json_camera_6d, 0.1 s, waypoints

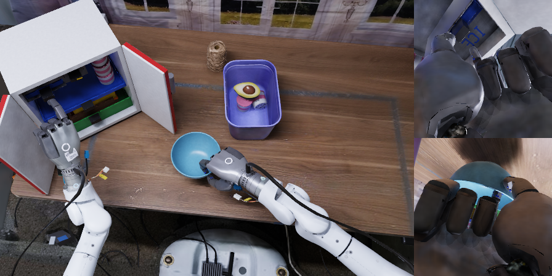R -1 109 1095, -34 25 91, 36 92 -13, 3, tips -47 -156 229, -46 -164 228, -22 -139 132, -6 -145 127, 10 -152 120. L -410 -80 990, -57 -66 48, -13 -51 -85, 30, tips -53 149 222, -52 188 222, -24 151 121, -4 154 117, 18 153 117. Camera 1118, 0 -45 -90
{"right": {"position": [-0.001, 0.109, 1.095], "rotation": [0.869, -0.287, 0.403, 0.363, 0.923, -0.125], "gripper": 0.003, "thumb": [-0.047, -0.156, 0.229], "index": [-0.046, -0.164, 0.228], "middle": [-0.022, -0.139, 0.132], "ring": [-0.006, -0.145, 0.127], "little": [0.010, -0.152, 0.120]}, "left": {"position": [-0.410, -0.080, 0.990], "rotation": [-0.809, 0.552, -0.204, -0.129, -0.505, -0.853], "gripper": 0.030, "thumb": [-0.053, 0.149, 0.222], "index": [-0.052, 0.188, 0.222], "middle": [-0.024, 0.151, 0.121], "ring": [-0.004, 0.154, 0.117], "little": [0.018, 0.153, 0.117]}}

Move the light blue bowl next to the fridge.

{"right": {"position": [-0.011, 0.097, 1.112], "rotation": [0.861, -0.305, 0.407, 0.379, 0.918, -0.115], "gripper": 0.000, "thumb": [-0.047, -0.156, 0.229], "index": [-0.046, -0.164, 0.228], "middle": [-0.022, -0.139, 0.132], "ring": [-0.006, -0.145, 0.127], "little": [0.010, -0.152, 0.120]}, "left": {"position": [-0.410, -0.081, 0.990], "rotation": [-0.809, 0.552, -0.204, -0.130, -0.505, -0.853], "gripper": 0.032, "thumb": [-0.053, 0.149, 0.222], "index": [-0.052, 0.187, 0.222], "middle": [-0.024, 0.151, 0.121], "ring": [-0.004, 0.154, 0.117], "little": [0.018, 0.153, 0.117]}}
